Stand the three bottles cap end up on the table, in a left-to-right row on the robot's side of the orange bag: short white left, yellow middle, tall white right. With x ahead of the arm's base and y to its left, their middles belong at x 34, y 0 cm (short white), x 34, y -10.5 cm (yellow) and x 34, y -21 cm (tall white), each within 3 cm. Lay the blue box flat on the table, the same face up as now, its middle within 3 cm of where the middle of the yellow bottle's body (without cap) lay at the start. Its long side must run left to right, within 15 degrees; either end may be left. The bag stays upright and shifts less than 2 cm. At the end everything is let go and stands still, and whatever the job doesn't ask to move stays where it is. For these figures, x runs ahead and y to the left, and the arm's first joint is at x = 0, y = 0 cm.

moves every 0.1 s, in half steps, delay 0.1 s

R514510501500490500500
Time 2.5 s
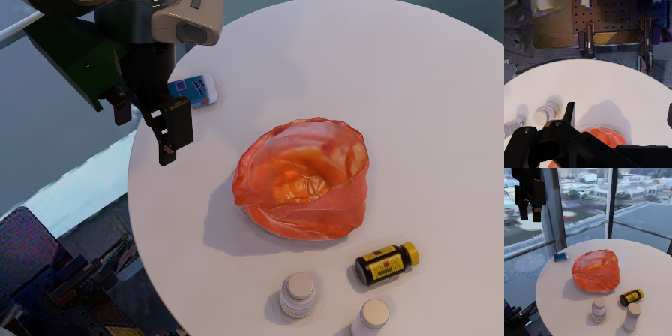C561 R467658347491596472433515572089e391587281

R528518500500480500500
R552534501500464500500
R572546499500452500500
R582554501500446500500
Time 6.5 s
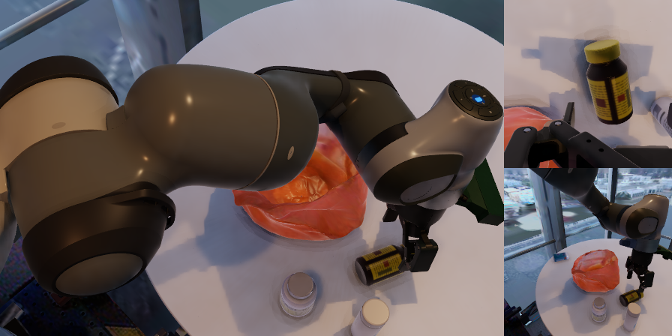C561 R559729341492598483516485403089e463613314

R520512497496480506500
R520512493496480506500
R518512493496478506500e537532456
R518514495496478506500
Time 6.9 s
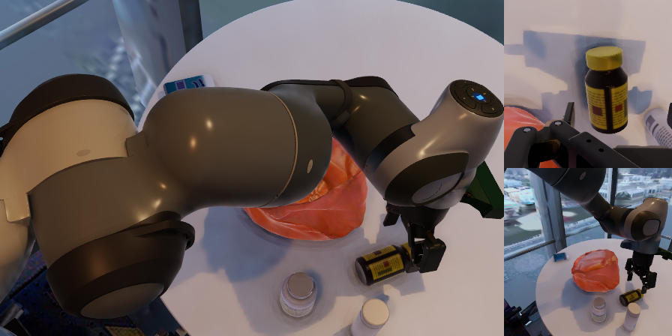C561 R561731341492598480525483405089e466616311

R516510497498486506500
R514504497500492504500
R510500499
R508498499
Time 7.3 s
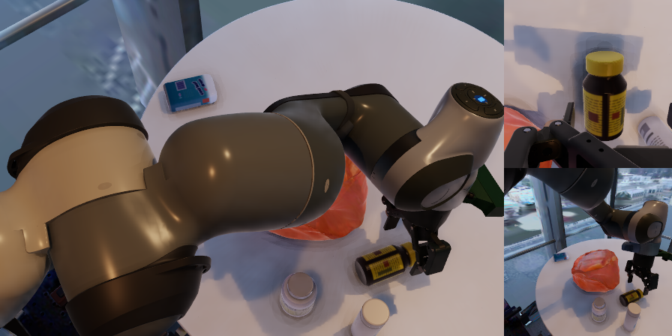C561 R562733340492597479532483407089e469618306

R506496500
R506496500
R506498500
R504500498
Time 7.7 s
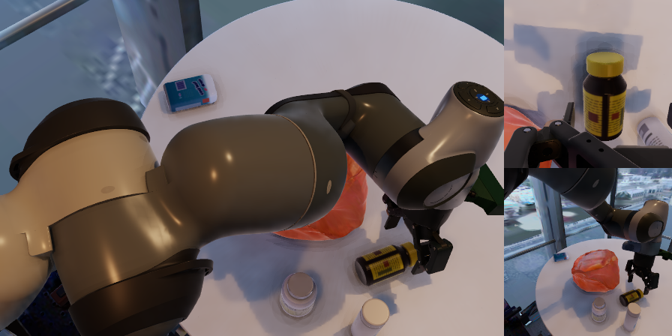C561 R562732340491597479533483407089e469619306

hold
hold
hold
hold
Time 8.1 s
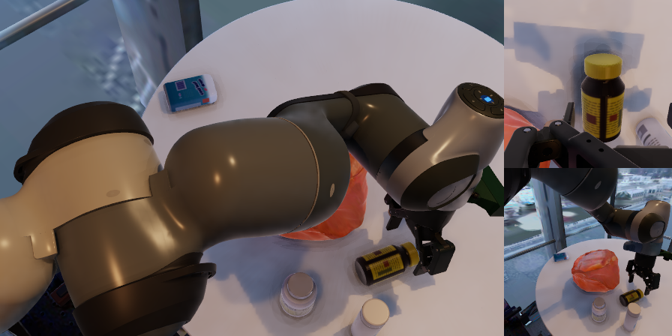C561 R563733340491597479533483407089e470620306

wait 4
R496520500494496498500
R494542502488490497500
R490560505488490497500
R490574507490494495500e522532499
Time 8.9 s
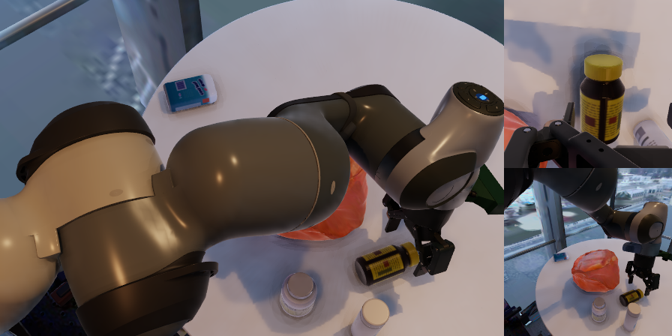C561 R563735340492597476536480409089e471621306

R496568504494498494500e521530489
R500558504498504494500
R502540504502508494500
R504526504504508494500
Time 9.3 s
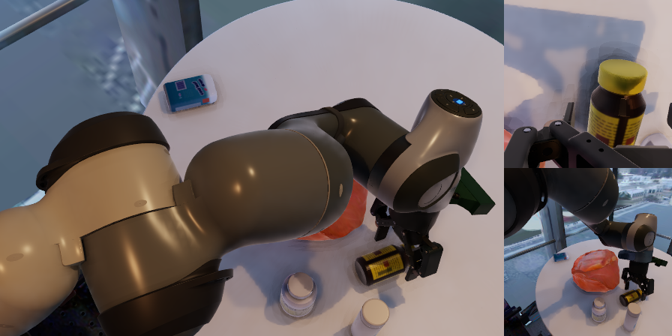C561 R561745340493595470541476412089e474625306

R504514508504508494500e511510477
R505508510504508494500e510510473
R502508508504508494500
R500508504502510496500
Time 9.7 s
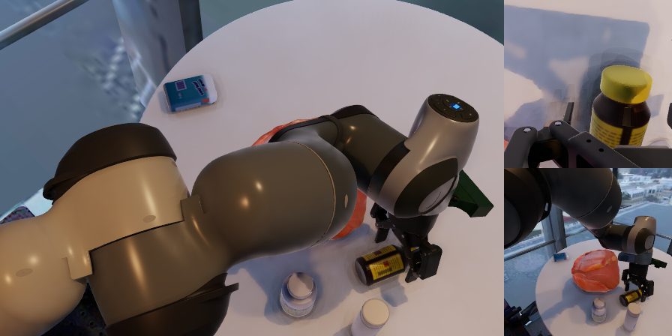C561 R562746340494596471541476412089e475627304

R496508504500510498460
R494508506500510498460
R496506506500506498460e503504492
R498504504500504498460
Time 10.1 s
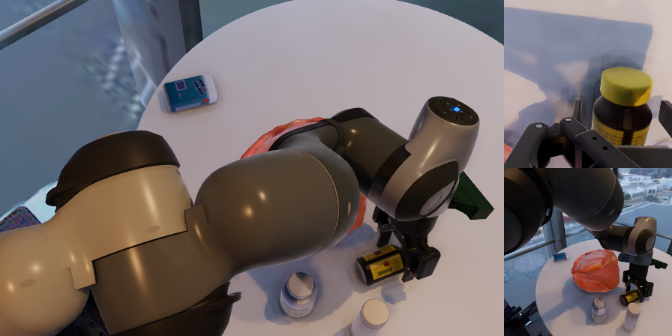C561 R562747340494596472539476411072e476627303

R500502500500502498460
R500500496500502500460
R498500496500500500460
R498500498500500500460
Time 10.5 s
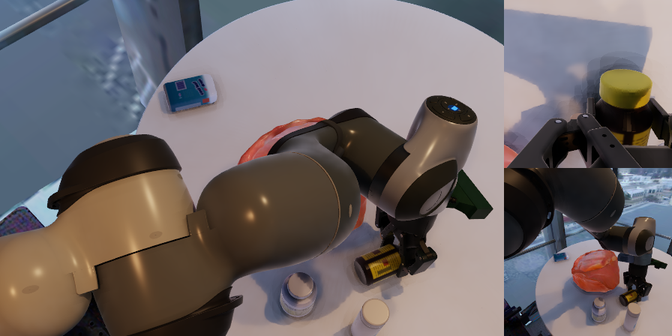C561 R562747341495596472537476410054e476628302

R498500498500500500460
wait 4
R498472498502502498490
R498446498502506496490
R494418498507520486490
R488394497509530477490
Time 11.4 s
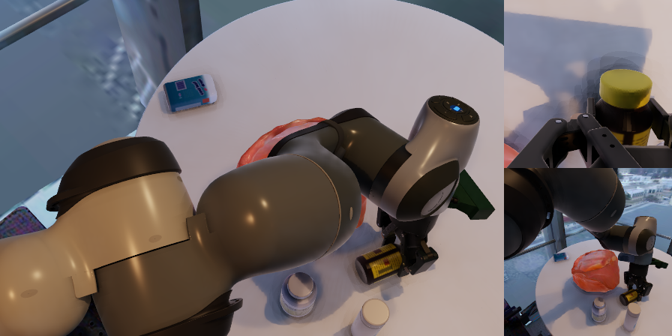C561 R562745341495596473535477409054e475626301

R474386496512536471490e426390467
R459386493514538467490e410380468
R457416493510528475490
R463448488505516486490
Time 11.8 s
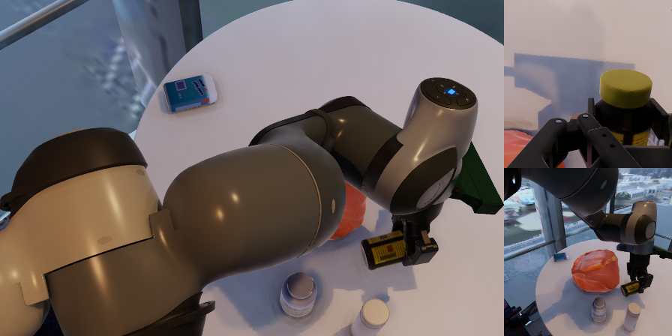C561 R563731341504597478516478404054e469617297

R471472492503508492490
R482486499504504496490
R490490503506502496490
R496488502506502498490
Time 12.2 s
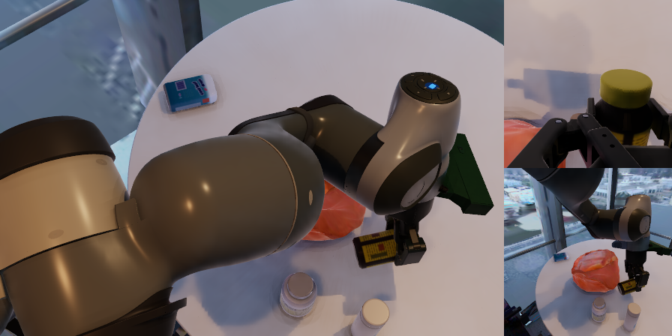C561 R559728340507597478511477403054e464611296

R496486500
R498486498
R498490498
R500496500
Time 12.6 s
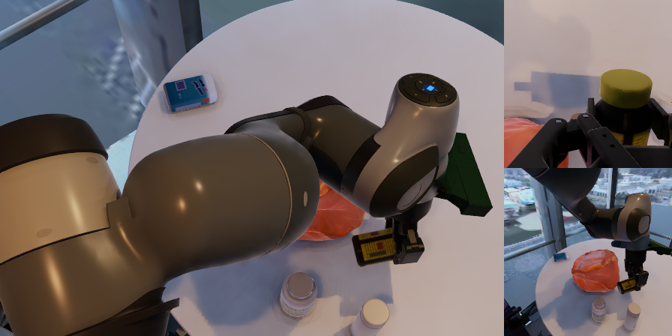C561 R559727340507598480509479403054e463610296

hold
R502504502
R502504502
R502504502
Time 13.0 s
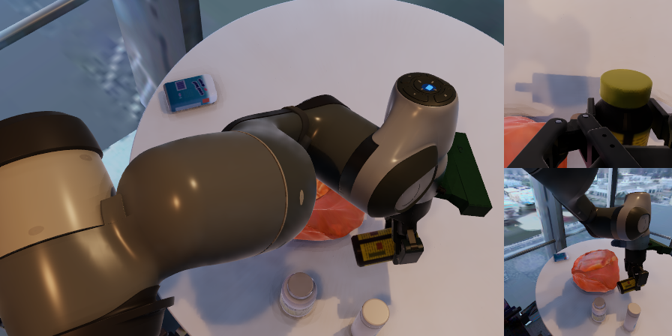C561 R558726340507598480509479403054e462609296

R502504504
R502502504
R502502504
R502502502
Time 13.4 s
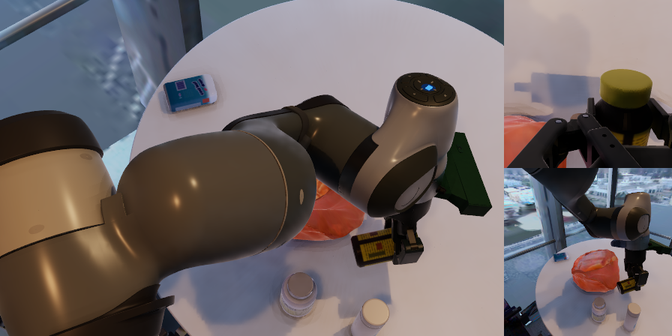C561 R558726340507598480510479403054e462609296

R504502502
R504502500
R496486500501508492490
R488470499503514484490
R465448492504524474490
R443428482504532464490
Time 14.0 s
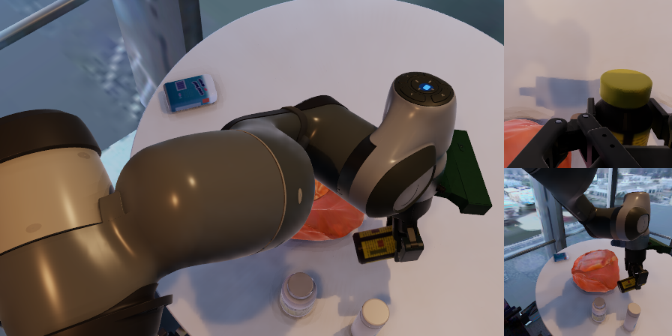C561 R559725342512598483505482402054e459606296

R420418471501536456490
R403414460497536452490
R393422455495534450490
R389432453493532450490
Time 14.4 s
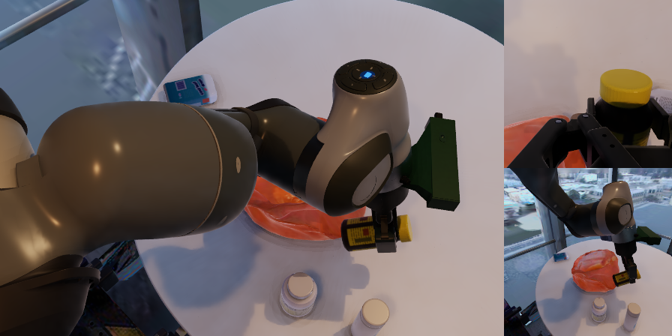C561 R552716342526595483487486402054e447597297

R387444453493530450490
R387450455493528450490
R387458457493524450490
R389464457491522448490
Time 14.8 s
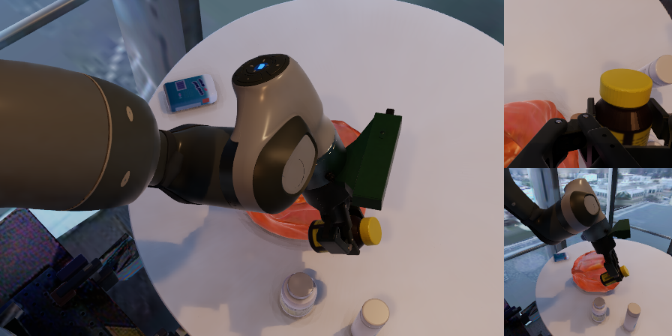C561 R538709337544586475470488405054e428589300

R389470459491520448490
R391476463489518449490
R393482463487516449490
R397486462485514447490
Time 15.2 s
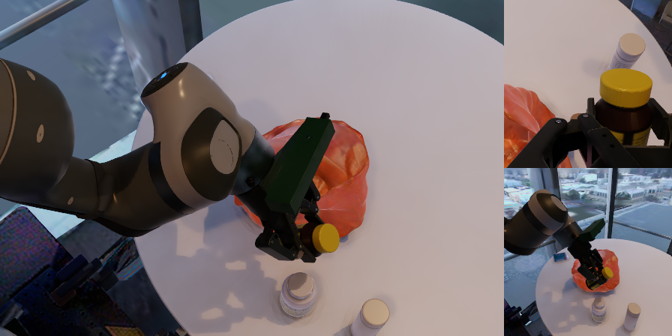C561 R521708333560573466458493410054e410586302

R404492466483510447490
R410498470483508447490
R417506479483506447490
R423512489483504449490e521502521
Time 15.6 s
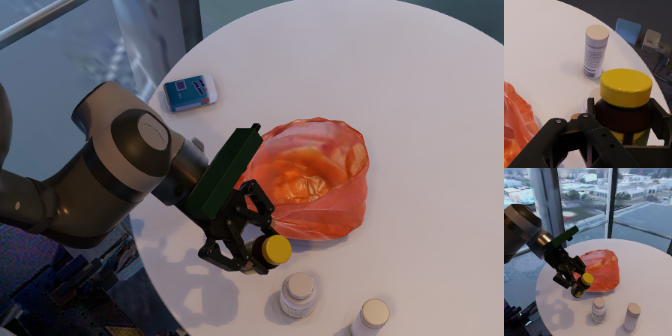C561 R507710330570558457451494413054e402586305

R432520502485500453490
R441532516487498457490
R452544527490496463490
R458554537492494468490
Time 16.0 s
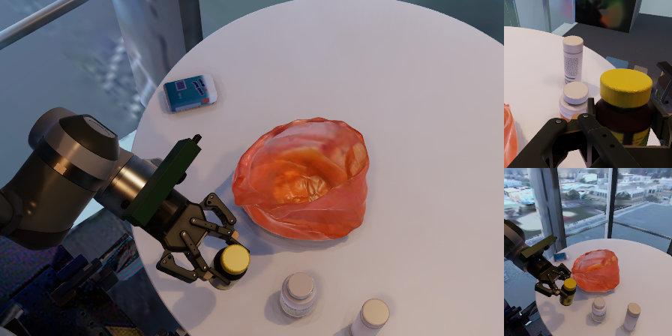C561 R495713326579536450448495415054e408587308

R465568546494494474490
R471572554498494476490
R481570553501496480490
R493566545503496486490
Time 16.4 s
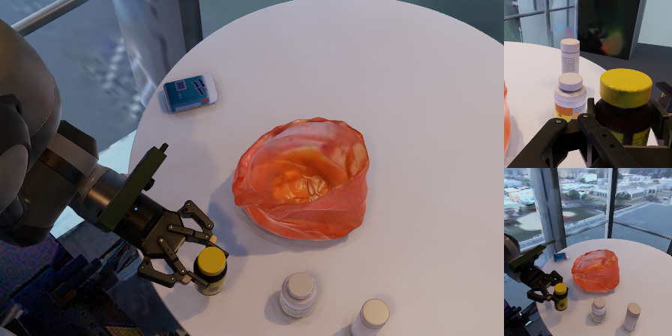C561 R487720328584520450449496414054e435595316

R502556538503496488490
R510544533505496488490
R512530531507496488490
R512524531507496490490
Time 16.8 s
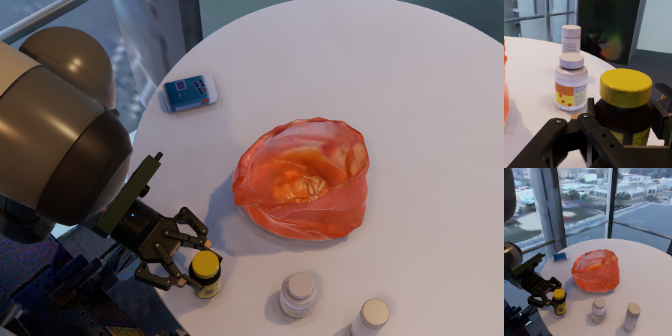C561 R485729329584518449449494414054e449606324

R514518531509496489490
R514516529509494489490
R514510529509494489490
R514508527509494491490
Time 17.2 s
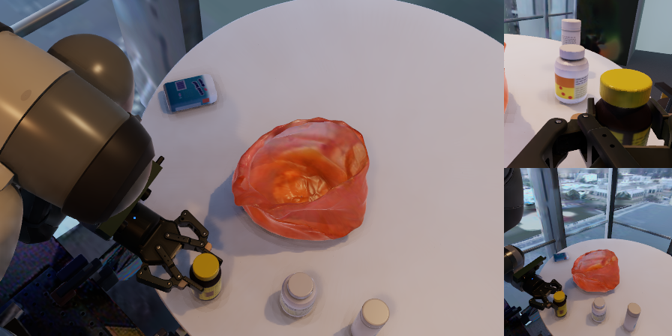C561 R485731330584517448449494414054e453610326

R514506527509494491490
R514502527509494491490
R514500527509494489490
R514498527509494489490
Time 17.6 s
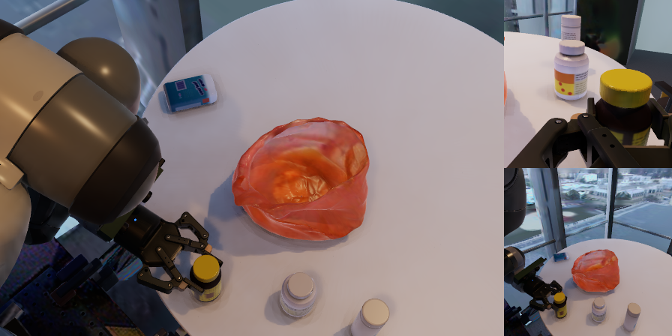C561 R485733330584517448448494415054e454611327

R514498529509494489490
R514498529509494491536
R514498527509494491536
R509498521508496494536
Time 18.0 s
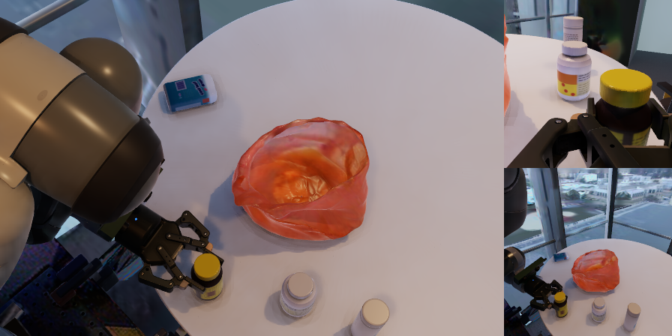C561 R486733331585516449449496414057e454612327

R505500516506496496528
R501502510504498498519
R498502504502498500511
hold
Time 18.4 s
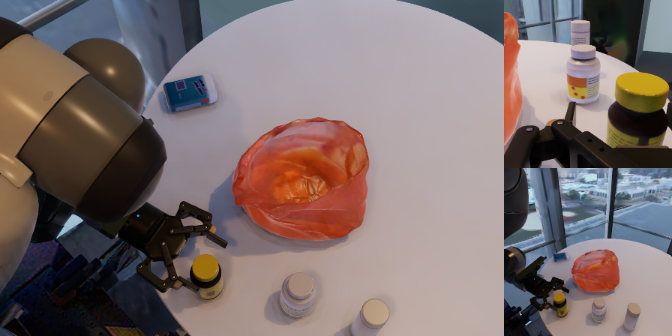C561 R487733333586515451451500413088e455613328

hold
hold
hold
hold
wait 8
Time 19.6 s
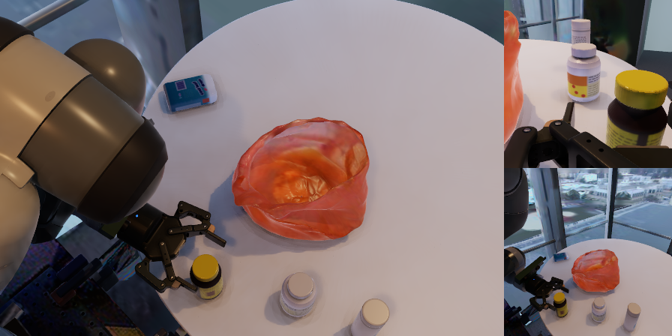C561 R487733333586516451451500413089e455613328

hold
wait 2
R492472506
R485446511
R476412526502496508500
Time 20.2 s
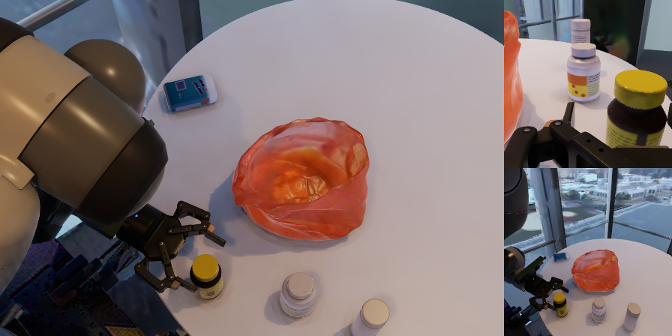C561 R486732334586516452451500413089e452610326

R470384538507492516500
R475390554509488521500
R488396561511484523500
R496418568512482525500e217394432
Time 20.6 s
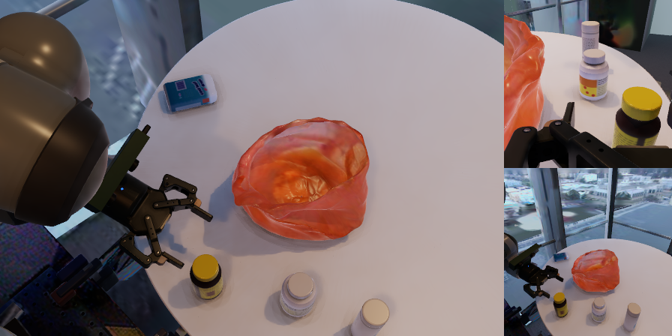C561 R481721343585530457455500411089e436597317

R501434576512480525500
R504446588514480527500
R498458598518480531500e319484463
R496476602518480539500e374494470
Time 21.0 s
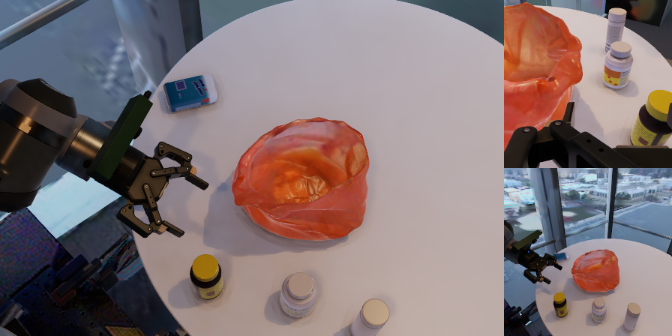C561 R480716355582546467464498407089e408587310

R497486604519480543500
R499494610517480545500
R499502612517480549500
R495510615517480553500
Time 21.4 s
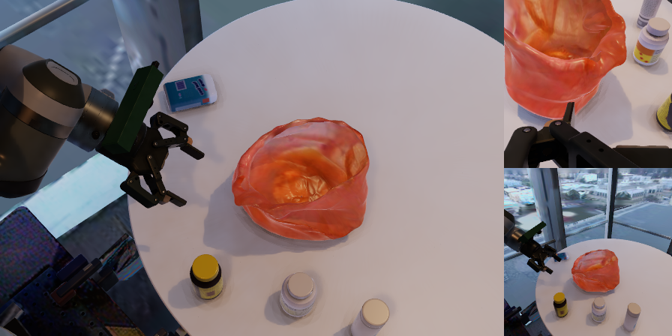C561 R479716366575562478474498404089e398587308

R493516617515480555500
R489524619514478557500
R488530621514478557500
R486536621512478559500
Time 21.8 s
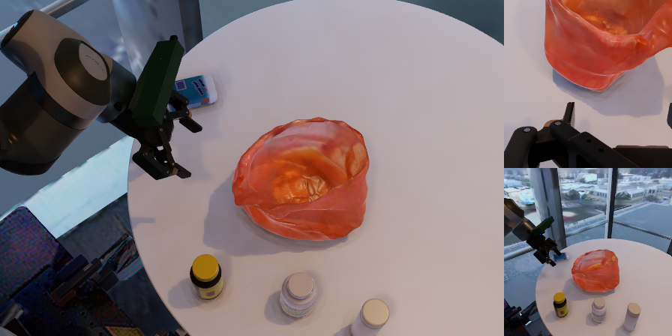C561 R477717380560580489485498401089e403586308

R486540621510478560500
R486542623508478558500
R486544623505478556500
R484546623505478554500
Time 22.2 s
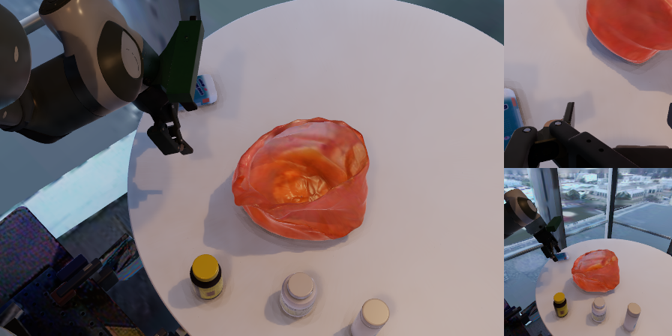C561 R475721394539592497497498400089e418588310

R484548621503478552500
R481548619499478548500
R477548620499478544500
R475546616498480538500e620584557
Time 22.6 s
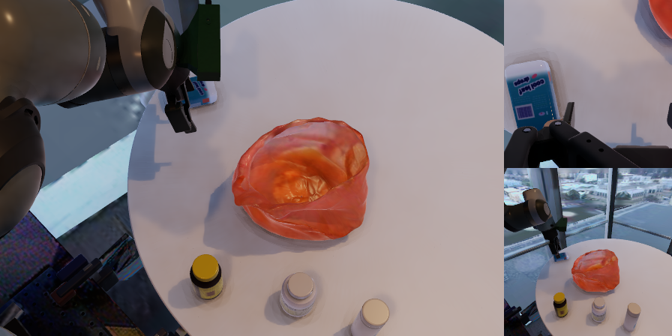C561 R473727410517598501511499401089e438596314

R475544606498482532500
R480540589496486526500
R485536573495488520500
R490530561497492516500
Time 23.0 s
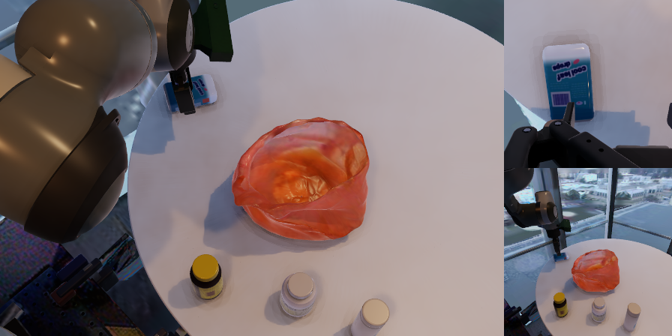C561 R469731421506600501520500402089e449604320

R493526551497494512500
R497524542497494510500
R498520534497496508500
R500520530496496506500
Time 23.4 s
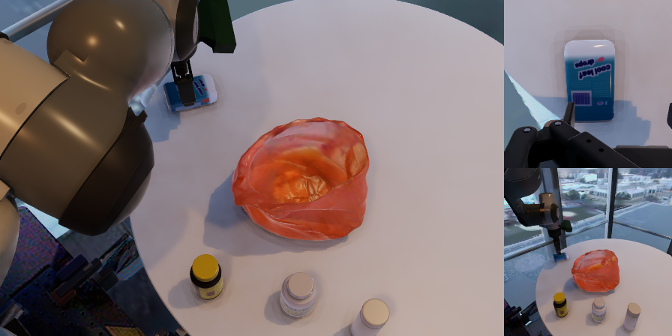C561 R468733426503600501523501403089e453608323

R502520528496496506500
R502522528496496504500
R502522530496496504500
R503520524
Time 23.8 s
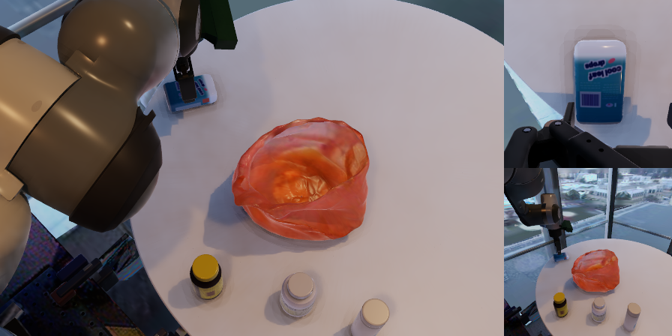C561 R468734429501600501525501403089e454610324

R503518520
R505516514
R505514512
R507514510
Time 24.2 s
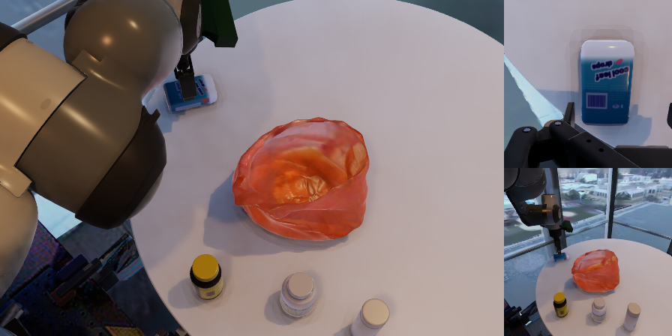C561 R467735430500600501526501403089e455612326

R505512510
R503512510
R501508508
R500504504
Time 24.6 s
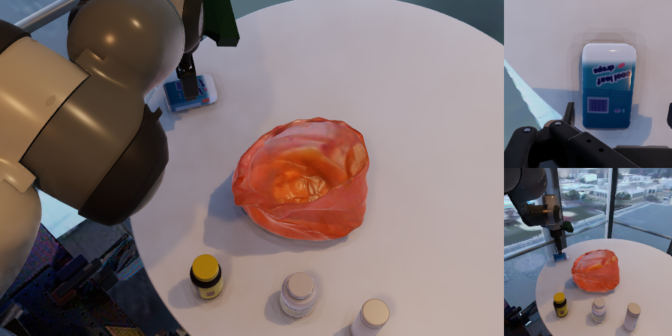C561 R468736431500600500526500404089e455613327

hold
hold
hold
R498498498
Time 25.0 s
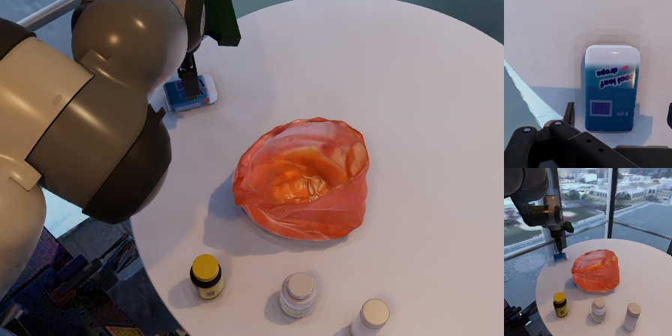C561 R468737432500600500526500404089e456614328

R498498498
R498498498
R498498498
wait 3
R502518504
R507538512
R509554513502498500500
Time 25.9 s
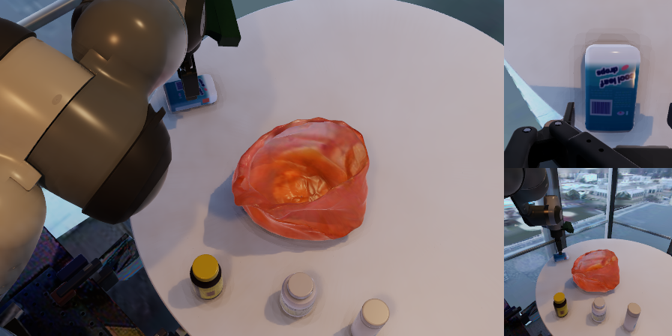C561 R468738431500600499526499403089e456615329

R507562518
R507558520
R507548520
R507536520
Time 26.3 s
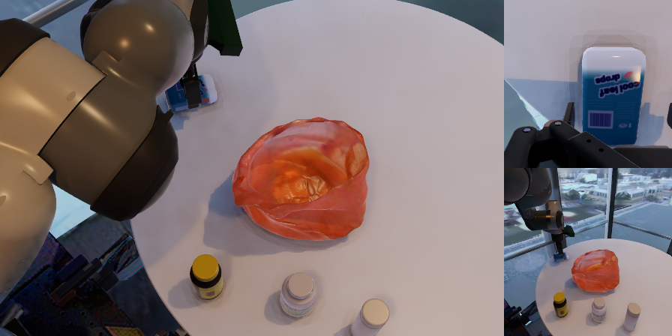C561 R468745431498600498526498404089e457617331

R507526520506498496500
R507520520506498496500
R505516518504500496500
R505514516
